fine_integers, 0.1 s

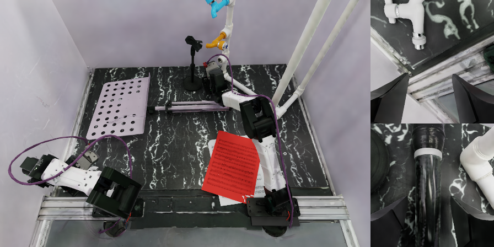R 617 -117 27, 88 6 -47, 20 -95 25, 59. L 80 460 93, 33 -1 -94, -61 -77 -20, 58. Camera -177 19 949, 52 2 -86, 0 -100 -2
61701,-11699,2661,25596,4688,15516,5939,7992,45993,9335,-28182,10262,-4895,5800

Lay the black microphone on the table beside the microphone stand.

58877,-10517,6537,25641,4757,15435,6016,7977,46006,9322,-28184,10245,-4877,5856
